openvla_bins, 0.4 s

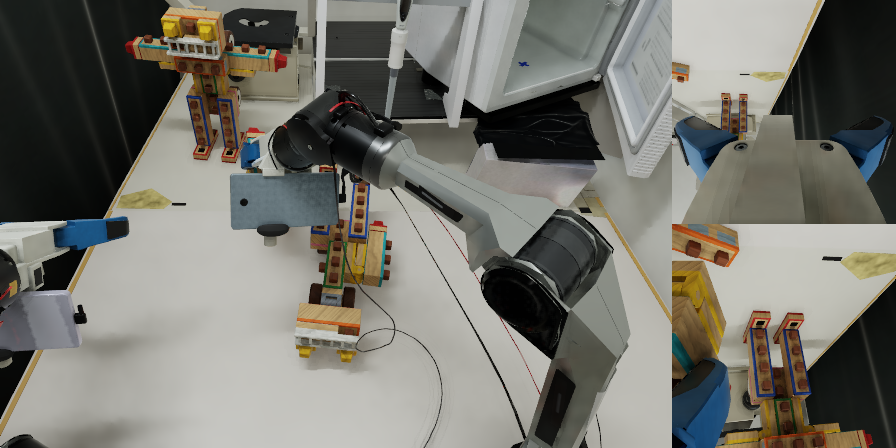R -121 -99 755, -37 6 93, -93 4 -37, 29. L -375 6 633, -20 -14 97, -98 4 -19, 47. Camera 705, 5 -66 -75

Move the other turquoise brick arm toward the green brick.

103 153 139 122 133 112 0 128 128 128 128 128 128 85
